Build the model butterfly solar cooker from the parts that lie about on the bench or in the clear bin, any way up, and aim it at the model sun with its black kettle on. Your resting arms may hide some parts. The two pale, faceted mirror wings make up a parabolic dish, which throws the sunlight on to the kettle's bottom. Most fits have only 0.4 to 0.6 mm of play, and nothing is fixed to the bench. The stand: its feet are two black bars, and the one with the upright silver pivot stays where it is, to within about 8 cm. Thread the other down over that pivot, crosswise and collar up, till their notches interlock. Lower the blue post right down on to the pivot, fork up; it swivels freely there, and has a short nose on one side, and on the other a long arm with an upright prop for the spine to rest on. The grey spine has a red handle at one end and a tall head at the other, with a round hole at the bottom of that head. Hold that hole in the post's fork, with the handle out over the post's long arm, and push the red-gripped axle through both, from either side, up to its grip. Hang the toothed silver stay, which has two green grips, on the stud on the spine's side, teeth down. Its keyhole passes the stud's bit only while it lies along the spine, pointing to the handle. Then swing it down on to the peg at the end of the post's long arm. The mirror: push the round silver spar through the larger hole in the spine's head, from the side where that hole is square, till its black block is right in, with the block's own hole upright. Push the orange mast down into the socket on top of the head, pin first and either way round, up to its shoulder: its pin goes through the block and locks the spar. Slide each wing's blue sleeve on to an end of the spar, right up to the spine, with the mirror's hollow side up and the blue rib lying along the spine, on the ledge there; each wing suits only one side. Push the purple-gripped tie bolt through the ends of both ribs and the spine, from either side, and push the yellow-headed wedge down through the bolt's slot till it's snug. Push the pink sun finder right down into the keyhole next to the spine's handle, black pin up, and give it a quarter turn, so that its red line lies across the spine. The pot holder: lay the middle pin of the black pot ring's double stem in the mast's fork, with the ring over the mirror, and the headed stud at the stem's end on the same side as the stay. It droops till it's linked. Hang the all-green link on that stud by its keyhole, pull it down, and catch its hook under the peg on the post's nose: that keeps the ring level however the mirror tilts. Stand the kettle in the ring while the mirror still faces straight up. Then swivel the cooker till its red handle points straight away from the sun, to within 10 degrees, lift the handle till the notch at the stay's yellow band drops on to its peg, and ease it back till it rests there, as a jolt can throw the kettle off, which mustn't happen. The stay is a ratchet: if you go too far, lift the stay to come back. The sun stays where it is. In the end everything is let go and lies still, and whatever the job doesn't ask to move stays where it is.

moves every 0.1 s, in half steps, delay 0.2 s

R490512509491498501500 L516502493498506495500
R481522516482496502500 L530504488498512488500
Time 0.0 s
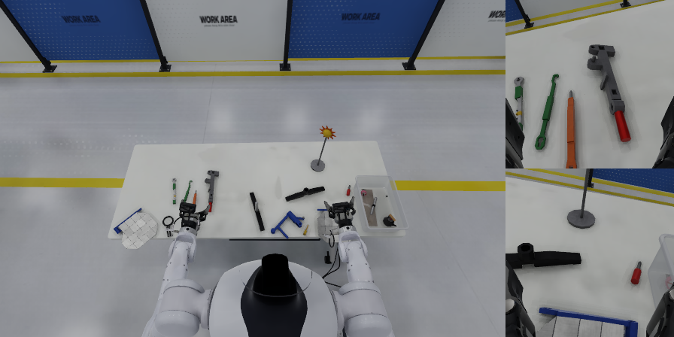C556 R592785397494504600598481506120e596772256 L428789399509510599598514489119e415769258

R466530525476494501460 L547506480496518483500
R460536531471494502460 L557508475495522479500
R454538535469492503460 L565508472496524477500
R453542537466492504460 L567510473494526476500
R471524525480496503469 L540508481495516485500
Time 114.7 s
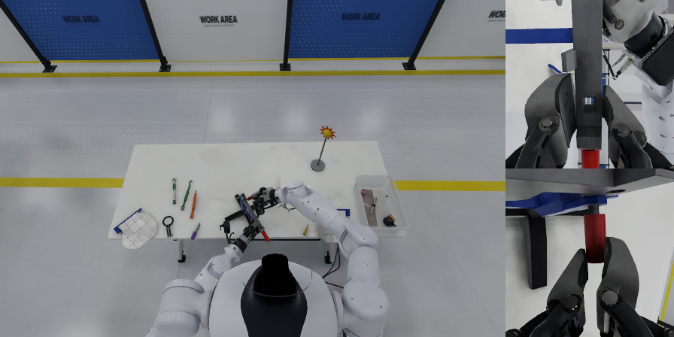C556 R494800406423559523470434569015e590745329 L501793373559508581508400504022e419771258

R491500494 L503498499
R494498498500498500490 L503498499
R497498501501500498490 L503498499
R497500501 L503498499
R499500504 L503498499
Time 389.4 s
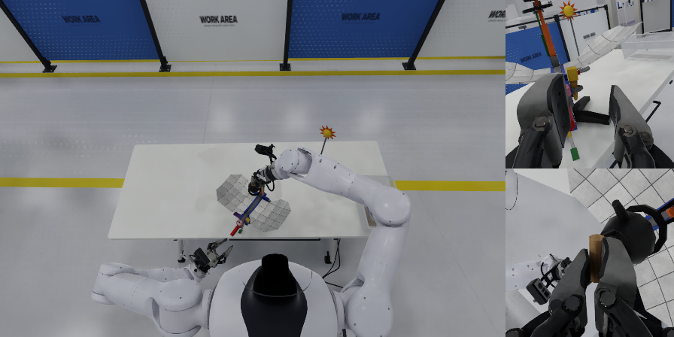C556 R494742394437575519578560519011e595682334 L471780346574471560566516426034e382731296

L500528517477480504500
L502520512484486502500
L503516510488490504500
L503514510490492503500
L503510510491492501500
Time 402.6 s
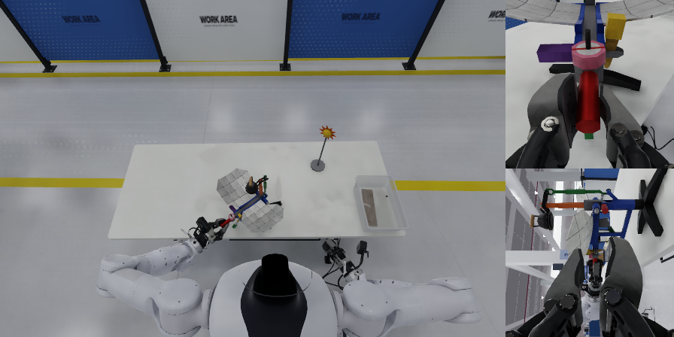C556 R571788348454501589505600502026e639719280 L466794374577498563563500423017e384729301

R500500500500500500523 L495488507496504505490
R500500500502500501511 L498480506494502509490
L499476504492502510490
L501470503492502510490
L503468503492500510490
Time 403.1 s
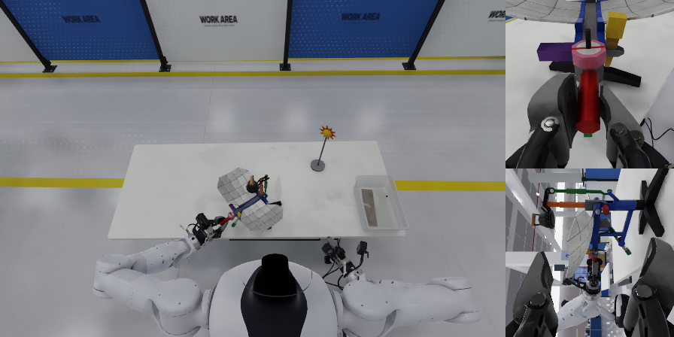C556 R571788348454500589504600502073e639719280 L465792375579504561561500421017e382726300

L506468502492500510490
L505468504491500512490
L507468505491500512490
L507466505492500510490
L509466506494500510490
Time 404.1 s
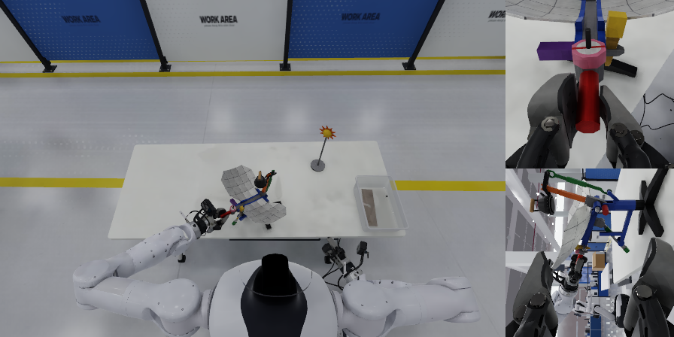C556 R572789348454500589504600502073e639720280 L467780377575531558561499421017e377714291

Re502500490 L512468509493500512490
Re501500487 L514468508494500510490
L512470507494500510490
L512474507494502509490
L510478506497502507490
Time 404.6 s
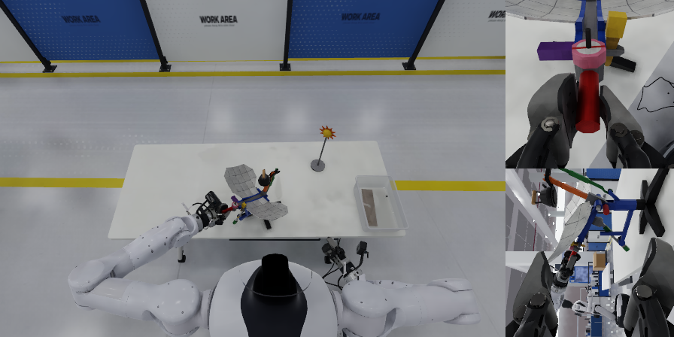C556 R571788348454500589504600502073e639720279 L469774379572543555562499421017e377712291

L510482506498500506490
L510482506496500505490
L509482506496502505490
L509484506499502504490
L507486503499500504490
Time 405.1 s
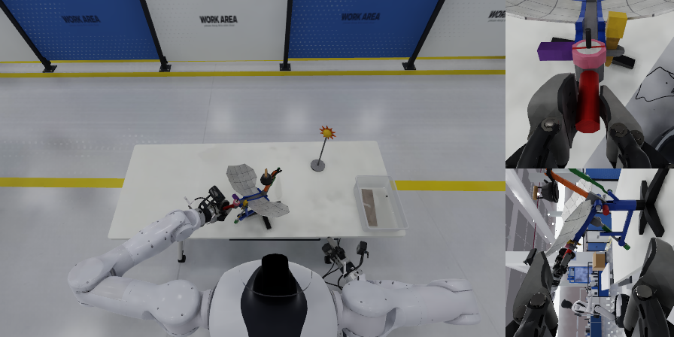C556 R571788348454500589504600502073e639720279 L471771380569550553562498421017e377711292

L506490502
L504494500
L503496499
L503496499
L503496499
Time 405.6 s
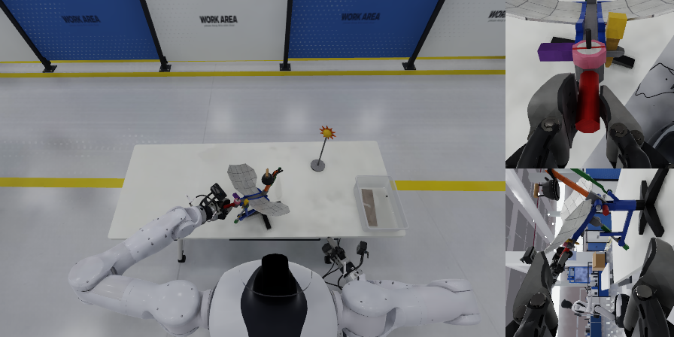C556 R571788348454500589504600502073e639720279 L472769381568552552562499421017e377710293

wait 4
L500502500
L498504499503502499490
L497508497503500497490
L493512495502500494490
L491514494502500494490
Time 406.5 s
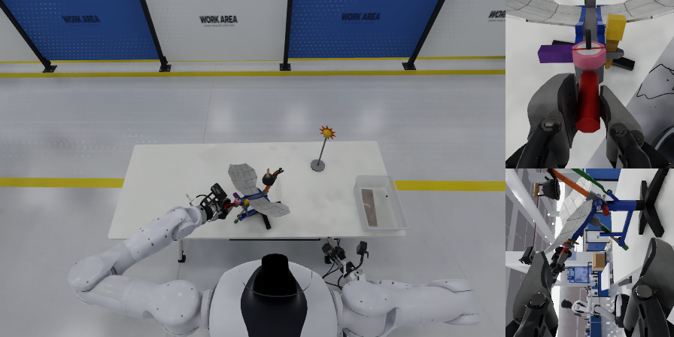C556 R571788348454500589504600502073e639720278 L472768381568551552561500421017e377711293

L491516494502500494490
L491516494
L491516494501498496490
L491516494501498496490
L491516494501498496490
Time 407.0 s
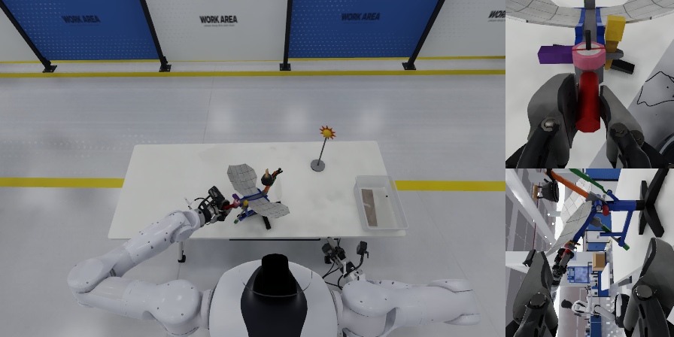C556 R571788348454500589504600502073e639720278 L471770380571546554561500421017e377711292

L493512497
L494512498499500497490
L494510500
L496508499
L496506499
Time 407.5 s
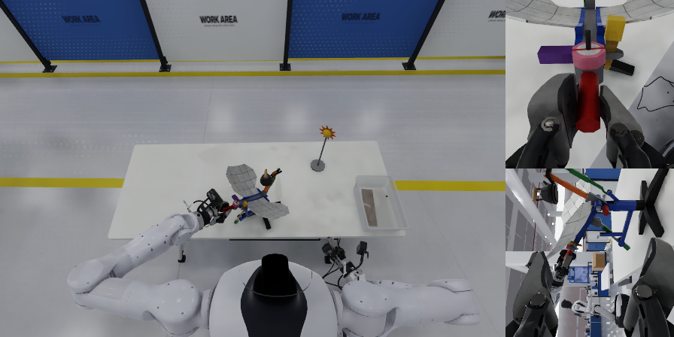C556 R571788348454500589504600502073e639720278 L471772379572543555561499421017e377711291

L496506499
L496506499
L496506499
L498504499
L498504499
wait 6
L500500500
L502500501
hold
L501500503
L503500503
L501500503500500500516
L502500501502500501516
L502500501502500501513
L505498498
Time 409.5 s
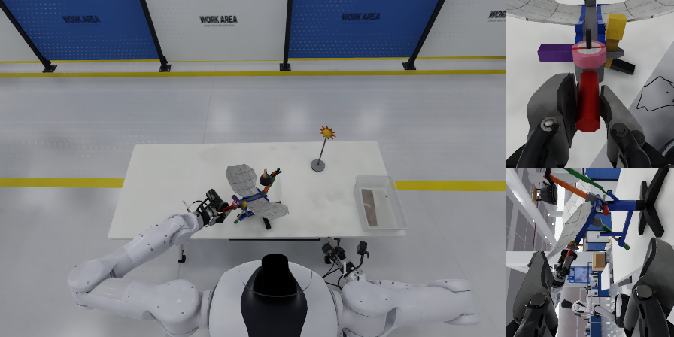C556 R571788348454500589504600502073e639720278 L470773380572543555561499421024e377711291

L504496500
L504496500
L503498499
L495494496
L488492491
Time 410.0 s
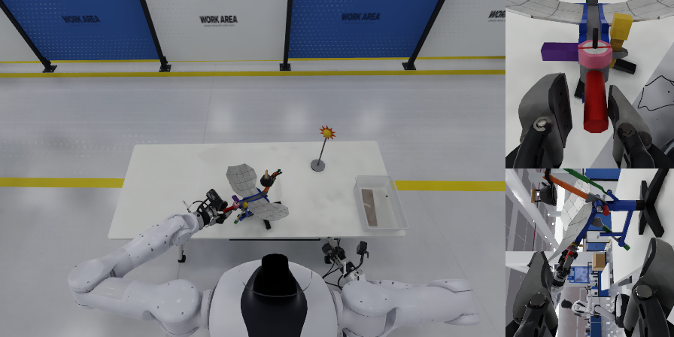C556 R571788348454500589504600502073e639720278 L470773380572543555561499421031e377711291

L472484483
L464478477
L455474473
L457474472
L461478478
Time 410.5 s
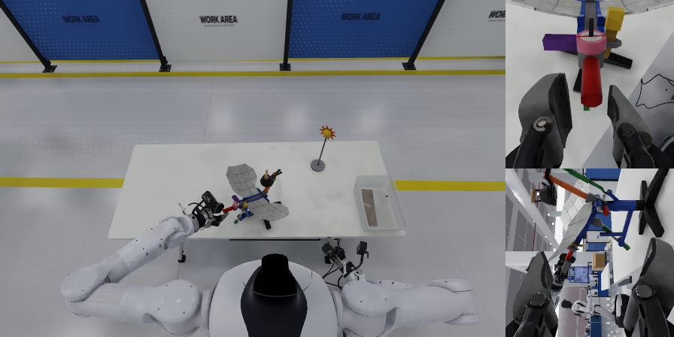C556 R571788348454500589504600502073e639720278 L465770375572543554561499420031e375709284

L478486489
L481490493
L481488488
L478488489
L482490491
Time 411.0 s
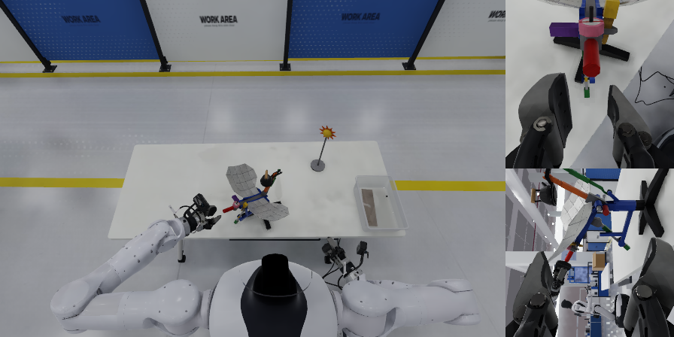C556 R571788348454500589504600502073e639720278 L459766371572543555561499421031e375706275

L486492492
L489494496
L489494496
L490492494
L488492493
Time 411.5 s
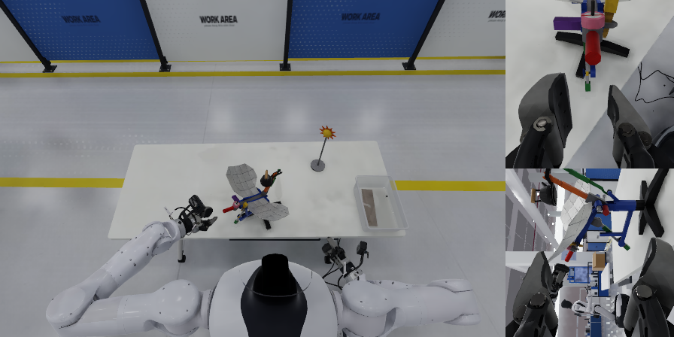C556 R571788348454500589504600502073e639720278 L456764369572543555561499421031e375705271

L491494496
L494498498
L498498499
hold
hold
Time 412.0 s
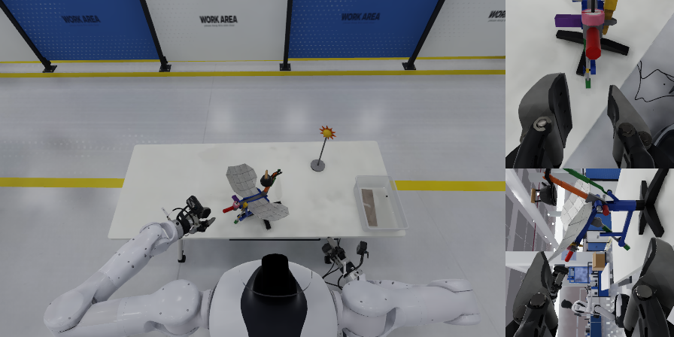C556 R571788348454500589504600502073e639720278 L454763367572543555561499421031e375705268

hold
hold
hold
hold
hold
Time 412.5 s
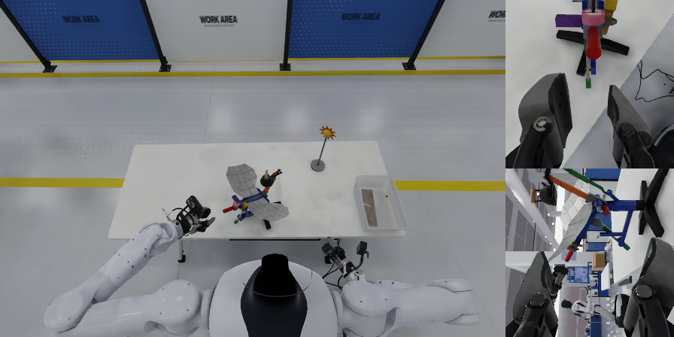C556 R571788348454500589504600502073e639720278 L454763367572543555561499421031e375705268

hold
hold
hold
hold
hold
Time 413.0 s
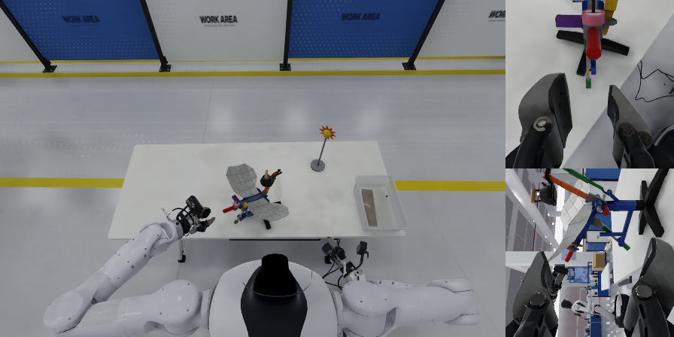C556 R571788348454500589504600502073e639720278 L454763367572543555561499421031e375704268

done
